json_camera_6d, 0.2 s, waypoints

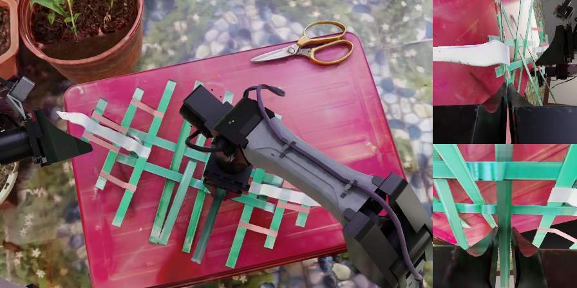R 8 85 971, -8 33 94, 94 34 -4, 15. L -240 4 976, 87 -29 39, 39 -5 -92, 2. Camera 1036, 0 -28 -96
{"right": {"position": [0.008, 0.085, 0.971], "rotation": [0.330, -0.881, 0.340, 0.941, 0.338, -0.039], "gripper": 0.015}, "left": {"position": [-0.240, 0.004, 0.976], "rotation": [-0.286, -0.956, -0.068, 0.393, -0.052, -0.918], "gripper": 0.002}}

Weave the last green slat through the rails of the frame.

{"right": {"position": [0.012, 0.067, 0.980], "rotation": [0.331, -0.902, 0.278, 0.941, 0.336, -0.029], "gripper": 0.000}, "left": {"position": [-0.240, 0.004, 0.976], "rotation": [-0.285, -0.956, -0.070, 0.387, -0.048, -0.921], "gripper": 0.000}}
